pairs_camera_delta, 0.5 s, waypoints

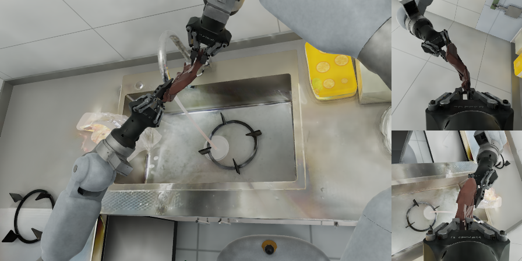R 0 -150 725, -26 46 85, -92 -38 -7, 12. L -59 -116 779, 66 -75 -5, 59 48 65, 10. Camera 1169, -35 -32 -88

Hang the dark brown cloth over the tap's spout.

R: position x=+1 y=-1 z=+1 rotation rx=+0.1 ry=+0.5 rz=-0.2 grip=+39 | L: position x=-2 y=-1 z=+0 rotation rx=+0.0 ry=-0.1 rz=-0.2 grip=-10
